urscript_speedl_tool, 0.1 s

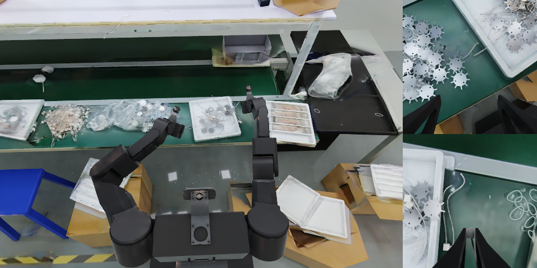R 248 1003 861, -12 81 57, 97 -2 23, 11. L -129 978 696, 24 84 49, 90 -1 -43, 68. Camera 1083, 0 83 56, 100 0 0

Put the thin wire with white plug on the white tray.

speedl(in_tool([0.002, -0.028, 0.004, 0.03, -0.01, -0.05]), a=5) # right
rq_move(255) # right
speedl(in_tool([0.000, 0.000, 0.000, 0.00, 0.00, 0.00]), a=5) # left
rq_move(77) # left
